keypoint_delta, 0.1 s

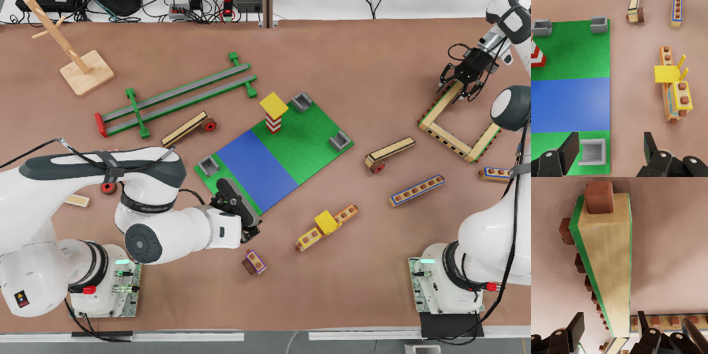R 651 990 685, -48 71 -52, 73 -1 -68, 62. L -48 813 208, 46 82 34, 59 0 -81, 70. Camera 1036, -1 94 35, 100 1 0

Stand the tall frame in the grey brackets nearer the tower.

R492507490496500504503501497 L502499501503500496497500504
